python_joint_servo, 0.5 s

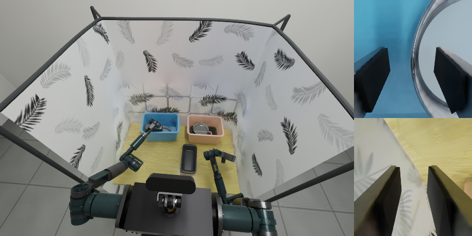R joints -81 91 69 -112 146 -109 30, 452 -386 149, 32 -47 -82, 44 84 -31, 22. L joints -134 -106 113 -41 3 74 -32, 691 227 44, 27 2 -96, 7 -100 0, 40. Camera -96 -26 1281, 62 4 -78, 8 -100 1
right.servo_j([-1.410, 1.593, 1.196, -1.962, 2.548, -1.908, 0.516])
right.gripper.move(0.022)
left.servo_j([-2.344, -1.853, 1.970, -0.717, 0.052, 1.291, -0.558])
left.gripper.move(0.040)

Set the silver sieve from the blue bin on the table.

left.servo_j([-2.353, -1.840, 2.023, -0.663, 0.005, 1.238, -0.582])
left.gripper.move(0.000)
